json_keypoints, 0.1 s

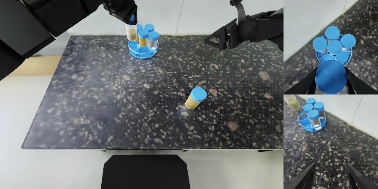R 623 -231 169, 58 48 -65, 62 -78 -2, 56. L 723 68 177, 43 -39 -81, -68 -74 -1, 46. Base. Camera 219 25 458, 50 0 -87, 0 -100 0
{"right": {"points": [552.5, -288.4, 246.9, 599.1, -200.8, 169.4, 646.3, -260.4, 167.8]}, "left": {"points": [671.1, 115.6, 274.4, 700.7, 44.0, 176.9, 745.8, 92.9, 177.3]}, "base": [0.0, 0.0, 0.000]}

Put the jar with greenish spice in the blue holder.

{"right": {"points": [552.7, -288.3, 246.9, 598.7, -200.3, 169.2, 646.8, -260.7, 167.6]}, "left": {"points": [677.4, 119.8, 268.1, 723.1, 64.1, 171.5, 737.5, 80.2, 171.5]}}
